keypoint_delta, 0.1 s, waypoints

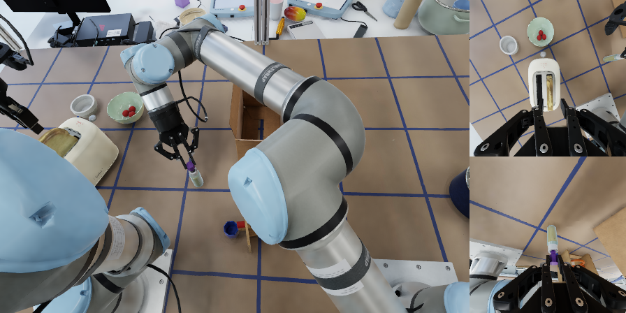R -186 653 357, 29 77 -57, 89 0 46, 21. L -548 489 389, -1 100 0, 89 1 -46, 41. Camera 775, -7 87 49, 100 8 0

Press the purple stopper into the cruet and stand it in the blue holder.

R503501495518500510480500490 L500500500496500503503500499
